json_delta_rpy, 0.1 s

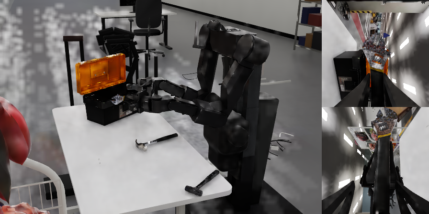R 472 -23 243, 58 82 3, 2 2 -100, 65. L 542 -6 229, 64 -77 0, 2 1 100, 21. Camera 980 1692 822, -32 -88 -34, -94 34 0

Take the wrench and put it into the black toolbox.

{"right": {"position": {"x": -0.5, "y": 1.8, "z": 0.5}, "rotation": {"roll": 0.2, "pitch": 0.0, "yaw": -0.1}, "grip": 0.66}, "left": {"position": {"x": 0.6, "y": 0.7, "z": -0.5}, "rotation": {"roll": -0.1, "pitch": 0.1, "yaw": 0.3}, "grip": 0.00}}
